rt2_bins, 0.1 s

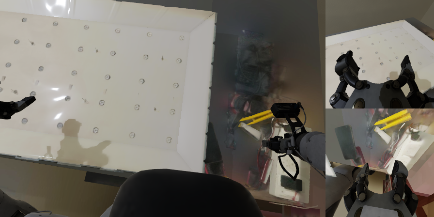R 327 -324 186, 19 8 -98, 21 -98 -4, 67. L 352 454 334, 89 -35 -27, -36 -93 2, 121. Camera 191 23 879, 27 4 -96, 15 -99 0

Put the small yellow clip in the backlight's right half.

0 121 136 123 127 134 128 115 128 128 128 128 128 128 0
